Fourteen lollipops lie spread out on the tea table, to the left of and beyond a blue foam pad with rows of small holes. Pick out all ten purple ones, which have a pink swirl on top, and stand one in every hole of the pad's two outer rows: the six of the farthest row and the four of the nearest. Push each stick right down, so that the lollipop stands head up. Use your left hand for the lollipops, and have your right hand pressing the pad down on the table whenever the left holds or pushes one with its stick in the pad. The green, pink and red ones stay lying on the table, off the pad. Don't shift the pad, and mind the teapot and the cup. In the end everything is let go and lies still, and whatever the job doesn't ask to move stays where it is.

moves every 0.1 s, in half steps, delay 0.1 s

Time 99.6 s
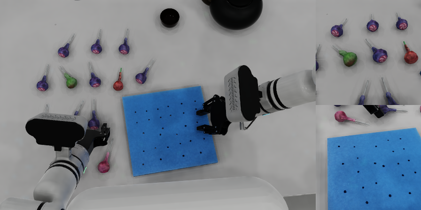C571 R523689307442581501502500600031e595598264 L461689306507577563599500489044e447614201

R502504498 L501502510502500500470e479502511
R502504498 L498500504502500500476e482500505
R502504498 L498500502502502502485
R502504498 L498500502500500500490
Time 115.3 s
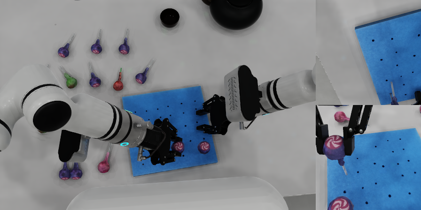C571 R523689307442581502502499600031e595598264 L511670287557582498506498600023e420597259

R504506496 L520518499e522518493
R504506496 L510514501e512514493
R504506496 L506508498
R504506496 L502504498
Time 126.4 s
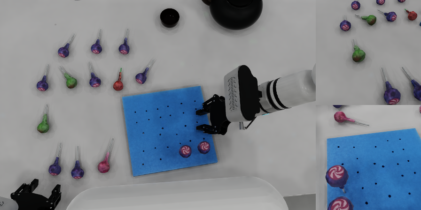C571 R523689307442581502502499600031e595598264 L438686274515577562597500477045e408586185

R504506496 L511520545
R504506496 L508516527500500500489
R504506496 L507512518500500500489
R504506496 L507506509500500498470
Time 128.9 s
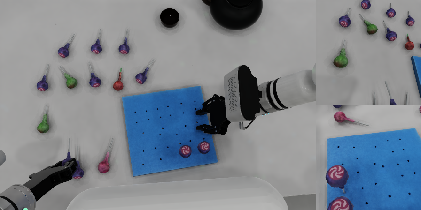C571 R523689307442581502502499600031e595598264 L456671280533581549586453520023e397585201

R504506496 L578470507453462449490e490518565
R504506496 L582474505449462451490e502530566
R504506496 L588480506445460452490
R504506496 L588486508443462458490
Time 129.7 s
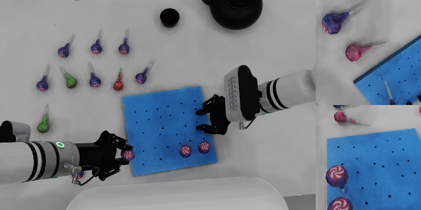C571 R523689307442581502502499600031e595598264 L486666283560578517521464591023e402597227

R504506496 L568516506469478486490
R504506496 L554522505483488491490
R504506496 L532524502490494497490
R504506496 L520518501
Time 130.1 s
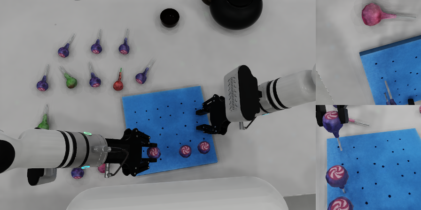C571 R523689307442581502502499600031e595598264 L498670285565575511503483599023e412605233

R504506496 L510514501
R504506496 L506510498
R504506496 L502504500
R504506496
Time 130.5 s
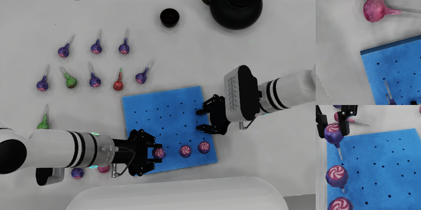C571 R523689307442581502502499600031e595598264 L499672285565575511503483599023e414606234

R504506496
R504506496
R504506496
R504506496
R504506496
R504506496
R504506496 L504506498
R504506496 L508510499
R504506496 L508506501
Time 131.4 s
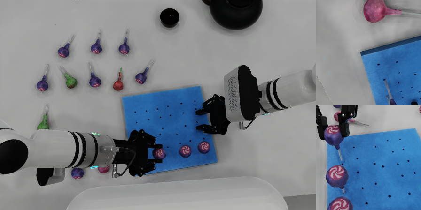C571 R523689307442581502502499600031e595598264 L500673285565576511503483599023e414606234

R504506496 L504502500
R504506496 L502502500
R504506496 L502504500
R504506496 L500504500
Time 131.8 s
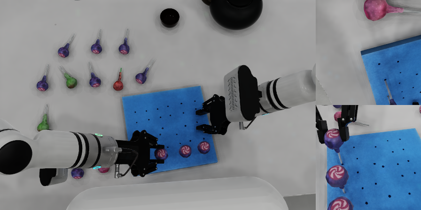C571 R523689307442581502502499600031e595598264 L501674285565576511503483599023e415606234

R504506496 L500504500
R504506496 L500504500
R504506496 L500504500
R504506496 L500504500
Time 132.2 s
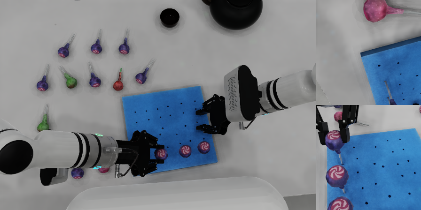C571 R523689307442581502502499600031e595598264 L501674285565576511503483598023e415607234

R504506496
R504506496 L502504498
R504506496 L502506498
R504506496 L500506498
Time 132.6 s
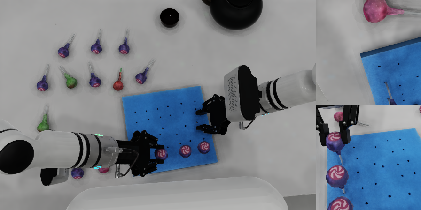C571 R523689307442581502502499600031e595598264 L501675285565576511504483598023e415607234

R504506496 L500506500
R504506496 L500508498
R504506496 L500508498
R504506496 L500508498
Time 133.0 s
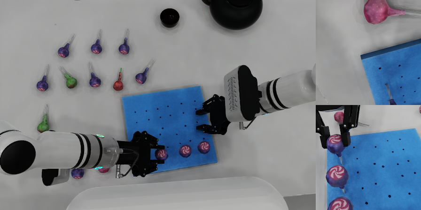C571 R523689307442581502502499600031e595598264 L501676285565576511504483598023e415607234

R504506496 L500506498
R504506496
R504506496
R504506496
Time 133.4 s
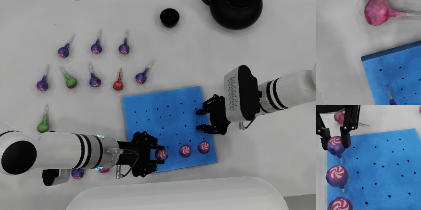C571 R523689307442581502502499600031e595598264 L501677285565576511503483598023e416607234

R504506496
R504506496
R504506496
R504506496
R504506496 L500500498500500500515
R504506496 L500500498500500500515
R504506496 L488488497500500500511
R504506496 L478474497
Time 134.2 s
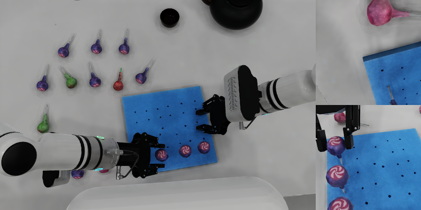C571 R523689307442581502502499600031e595598264 L501677284565575511503483599036e415607233

R504506496 L454466491514510507500
R504506496 L437462482525520514500
R504506496 L423472475544530525510
R504506496 L418484469558538534510e460468413
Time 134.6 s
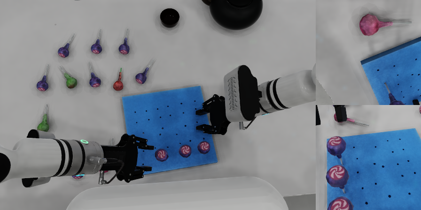C571 R523689307442581502502499600031e595598264 L492670282562577514515470594038e408603228

R504506496 L422494467562540540506e479476396
R504506496 L426500467559536544500
R504506496 L430504467555534550500
R504506496 L430506467553534554500
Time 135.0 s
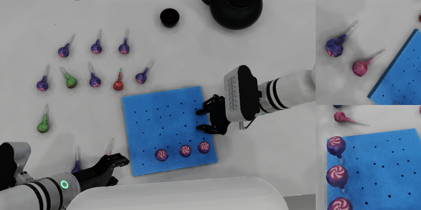C571 R523689307442581502502499600031e595598264 L478669275544583534553445565045e405597208

R504506496 L432510468546536557500
R504506496 L432516464540534561500e573466370
R504506496 L436522466536536564500e586464379
R504506496 L440530460530534564500
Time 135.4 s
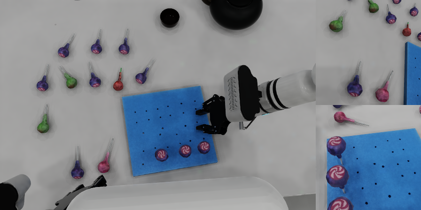C571 R523689307442581502502499600031e595598264 L464672268520582553588461527045e414591185

R504506496 L448532467524534558500
R504506496 L458536469517532549500
R504506496 L475532482510522531500
R504506496 L487530489505510516500e553498481
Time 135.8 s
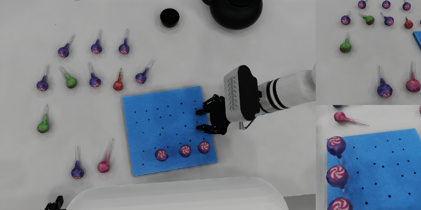C571 R523689307442581502502499600031e595598264 L454679262503578563600495501045e429586171

R504506496 L496514500504504506500e537502490
R504506496 L500504500
R504506496 L502498504
R504506496
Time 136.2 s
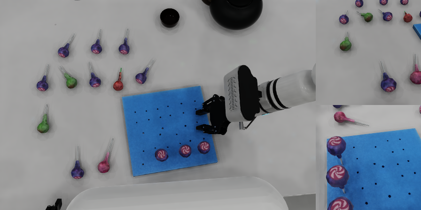C571 R523689307442581502502499600031e595598264 L453682261501577564600500497045e434586169

R504506496
R504506496
R504506496
R504506496
R504506496 L499506522
R504506496 L499512546
R504506496 L504520568
R504506496 L505526574
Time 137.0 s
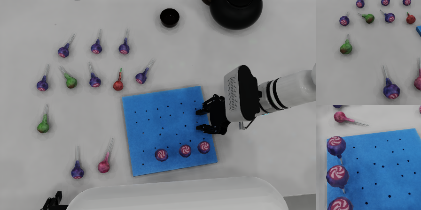C571 R523689307442581502502499600031e595598264 L452684267501577564600501498045e431590173

R504506496 L504526562
R504506496 L503522550
R504506496 L504518530500500498489e509522523
R504506496 L503512520500500498489e511514511
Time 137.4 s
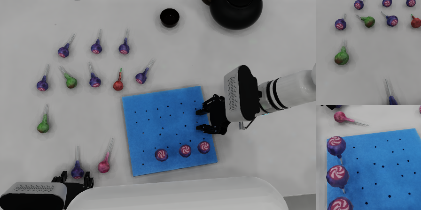C571 R523689307442581502502499600031e595598264 L452689277501577564600501497044e428599183

R504506496 L503506508500498498470
R504506496 L502502502500500500476
R504506496 L502500502502500500485
R504506496 L500500500500500500490
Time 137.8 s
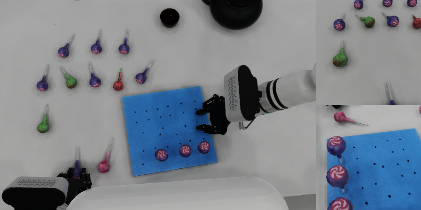C571 R523689307442581502502499600031e595598264 L453690279501577564600500498023e430601184

R504506496 L500500500500500500490
R504506496 L500500500500500500490
R504506496
R504506496
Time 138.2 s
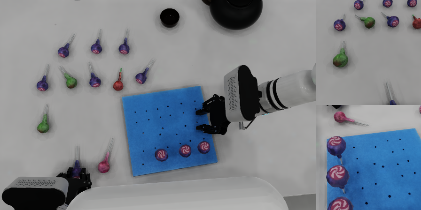C571 R523689307442581502502499600031e595598264 L453690279501577564600500498023e430601184

R504506496
R506506496
R506506496
R504506496
R504506496
R504506496
R504506496 L504478500500496494490
R506506496 L506458500499494490490
R506506496 L508446501496482468490
R504506496 L512448501495470450490
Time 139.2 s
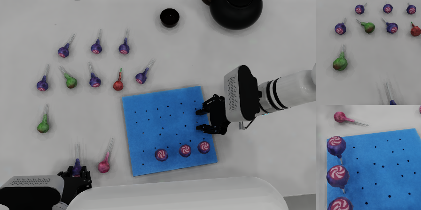C571 R523689307442581502502499600031e595598264 L454684279505577564600492503023e427599183

R504506496 L518446505490466437490e446470502
R504506496 L530446508486466431490
R506506496 L537450512481468429490
R506506496 L541456513472472430490
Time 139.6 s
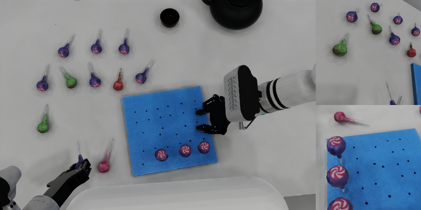C571 R523689307442581502502499600031e595598264 L460674280524575561581450530023e415594186

R504506496 L545462519464474436490
R504506496 L549464521458474441490e438492588
R506506496 L553474519449474449490e464510590
R506506496 L557480516441472452490
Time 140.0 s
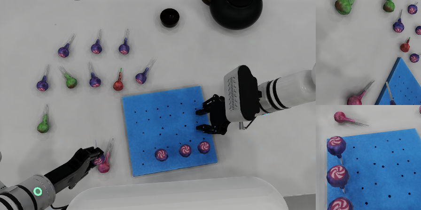C571 R523689307442581502502499600031e595598264 L469667283547574548542433562023e402591201

R504506496 L563486518438470460490
R504506496 L565492520436470466490
R506506496 L565502516444472472490
R506506496 L559506514451472479490e544544567
